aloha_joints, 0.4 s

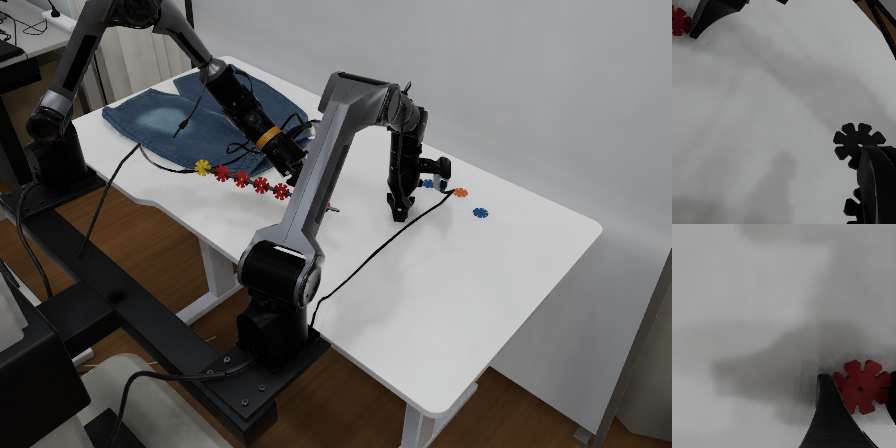R joints 14 142 -100 0 49 72, 444 -182 12, 1 0 -100, -83 -55 0, 31. L joints -41 126 -63 67 -37 -71, 281 -107 109, 7 -83 -55, -73 -42 54, 1. Camera -344 -717 794, 56 51 -66, 67 -74 0
[-0.710, 2.206, -1.092, 1.171, -0.651, -1.239, 0.01, 0.246, 2.479, -1.744, -0.005, 0.863, 1.261, 0.31]

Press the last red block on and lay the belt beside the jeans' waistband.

[-0.691, 2.214, -1.089, 1.155, -0.671, -1.308, 0.00, 0.232, 2.372, -1.686, 0.059, 0.913, 1.185, 0.00]
